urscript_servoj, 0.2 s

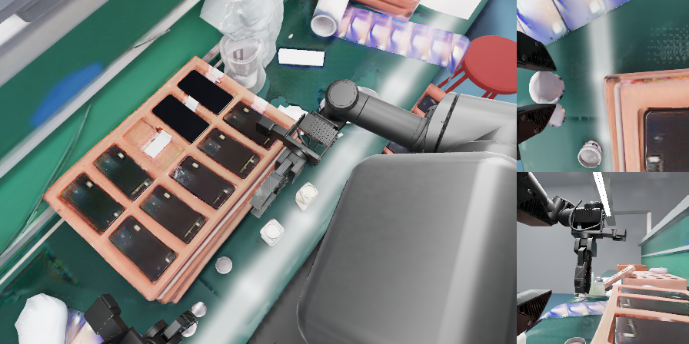R joints 15 -29 -9 -105 -101 82 21, 249 -70 187, 10 99 0, 0 0 -100, 75. L joints -33 70 -52 -120 143 55 63, 259 212 100, -5 -22 -97, -17 -96 23, 41. Camera 163 56 844, 18 -30 -94, -86 -52 0
servoj([0.2581, -0.5136, -0.1512, -1.8260, -1.7632, 1.4387, 0.3668]) # right
rq_move(78) # right
servoj([-0.5785, 1.2255, -0.9068, -2.0913, 2.4953, 0.9601, 1.1024]) # left
rq_move(158) # left

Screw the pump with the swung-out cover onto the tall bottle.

rq_move(81) # right
servoj([-0.4842, 1.4369, -0.7535, -2.2797, 2.1983, 0.9760, 0.6122]) # left
rq_move(188) # left
